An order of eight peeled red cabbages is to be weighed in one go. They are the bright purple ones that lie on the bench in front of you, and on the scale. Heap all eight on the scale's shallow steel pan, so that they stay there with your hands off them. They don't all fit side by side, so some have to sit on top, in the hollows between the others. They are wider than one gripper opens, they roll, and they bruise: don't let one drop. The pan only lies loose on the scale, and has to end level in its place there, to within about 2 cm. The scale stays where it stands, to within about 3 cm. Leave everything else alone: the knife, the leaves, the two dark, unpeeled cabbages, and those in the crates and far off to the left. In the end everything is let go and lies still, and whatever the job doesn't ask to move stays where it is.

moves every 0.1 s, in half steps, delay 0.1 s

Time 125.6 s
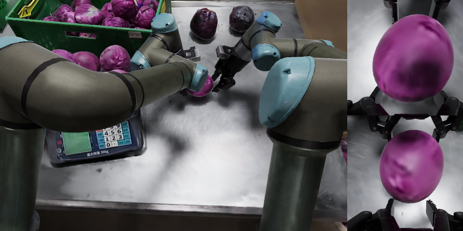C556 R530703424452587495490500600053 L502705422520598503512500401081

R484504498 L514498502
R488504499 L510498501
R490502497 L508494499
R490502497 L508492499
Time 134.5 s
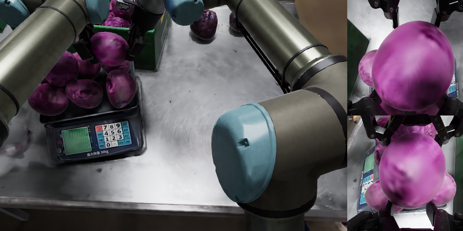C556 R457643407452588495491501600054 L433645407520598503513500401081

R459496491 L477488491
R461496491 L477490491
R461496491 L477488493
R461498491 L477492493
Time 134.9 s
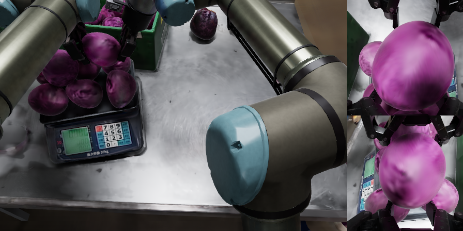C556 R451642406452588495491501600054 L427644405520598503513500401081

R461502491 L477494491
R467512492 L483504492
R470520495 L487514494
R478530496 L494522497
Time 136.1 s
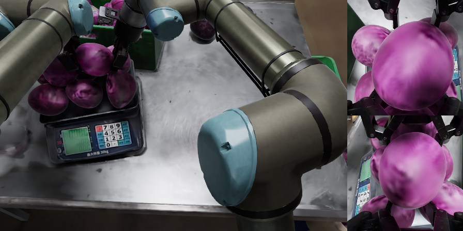C556 R446651405452588495491500600054 L421653404520598503513501401081

R498510500 L500506498
R504510500 L496504498
R508506503 L492500497
R512502501 L490498499
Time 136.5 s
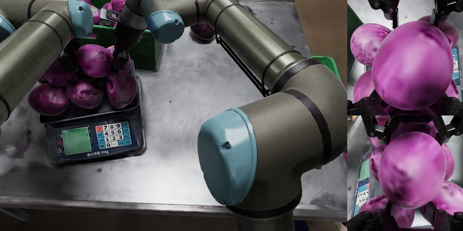C556 R446653405452587495490500600054 L421654404520598503512500401081

R510490501 L488486499
R510478499 L488476501
R508470501 L486466500
R508466501 L486464500
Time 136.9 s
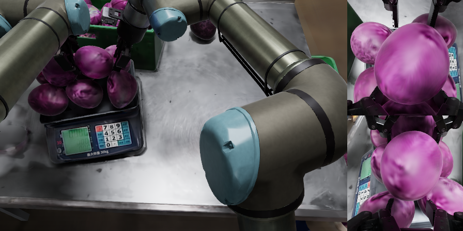C556 R448649405452587495490501600053 L419651404520598502512500401081

R508468501 L486462500
R506476501 L490472501
R504474500 L494472499
R500472500 L498470500
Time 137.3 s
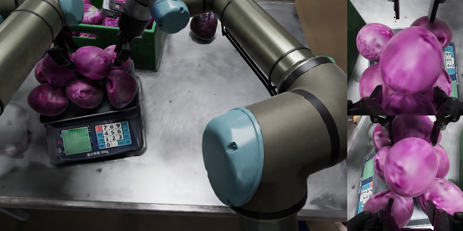C556 R449645405452587495490501600053 L417647404520598502512500401081

R500464500 L500462500
R498466500 L500460500
R498464500 L498462500
R498464500 L498462500
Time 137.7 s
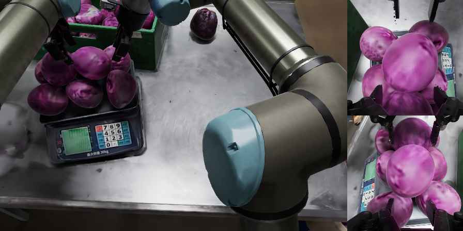C556 R449638405452587495490501600053 L417640404520598502512500401081

R498466498 L498462500
R498468498 L500462500
R498472500 L500468500
R498474500 L500472500
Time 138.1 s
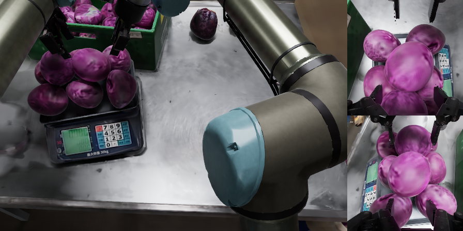C556 R449633405452587495490500600053 L417635404520598502512500401081

R502476500500500500534 L496472498500500500507
R506476499500500500534 L492466499500500500507
R514474500500500500533 L484468498500500500507
R520474500500500500520 L478472499
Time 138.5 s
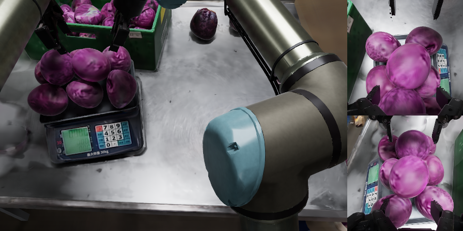C556 R450629405452587495490500600079 L416630404520598502512500401088

R524476501500500500508 L474478499
R522478501 L474476499
R518484500 L480482500
R512490501 L486490500
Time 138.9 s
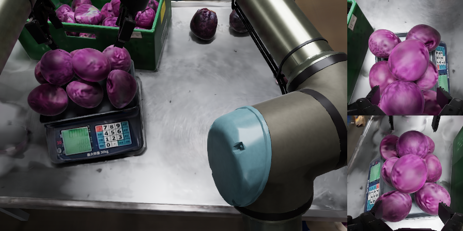C556 R455625405452588495490500600087 L412626404520598502512500401088

R508494501 L492496501
R506496499 L492494499
R504494498 L492494499
R504496498 L492494499
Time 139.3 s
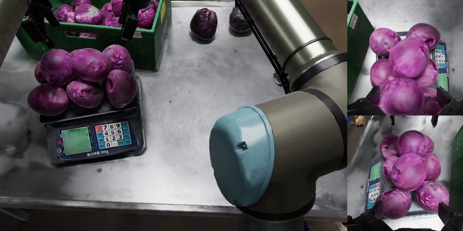C556 R456624405452588495490500600087 L411626404520598502512500401088

R504496500 L494496499
R504496500 L494494499
R504496500 L494496499
R504496500 L494494501
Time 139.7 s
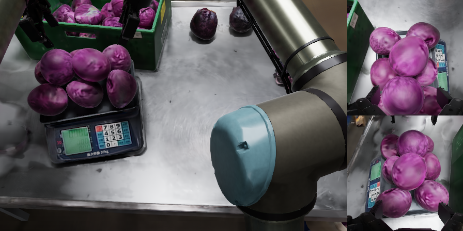C556 R457624405452588495490500600087 L410625403520598502512500401088

R504496498 L494496499
R504496498 L494496499
R504496498 L494496499
R504498500 L494494499
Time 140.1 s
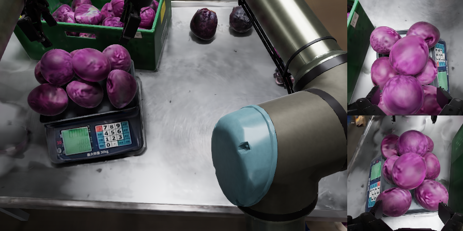C556 R458623405452588495490500600087 L409625404520598502512500401088

R504498498 L494494499
R504496498 L494496499
L496498500
hold
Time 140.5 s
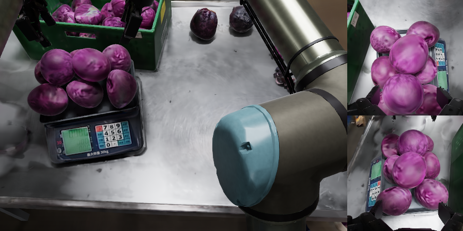C556 R458623405452588495490500600087 L408624403520598502512500401088

hold
hold
hold
hold
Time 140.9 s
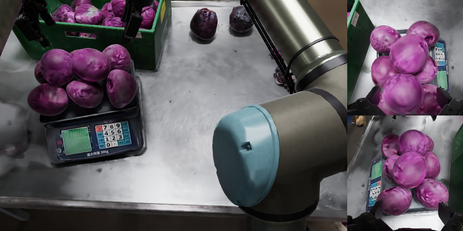C556 R458623405452587495490500600087 L408624403520598502512500401088

hold
hold
hold
hold
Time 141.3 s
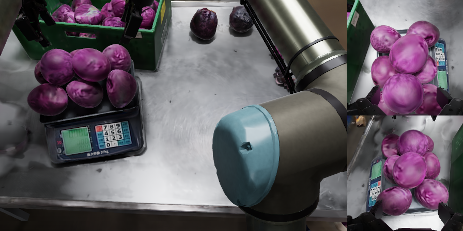C556 R458623405452587495490500600087 L408624403520598502512500401088

hold
hold
hold
hold
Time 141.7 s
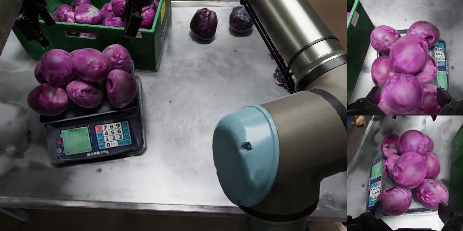C556 R458623405452587495490500600087 L408624403520598502512500401088

done
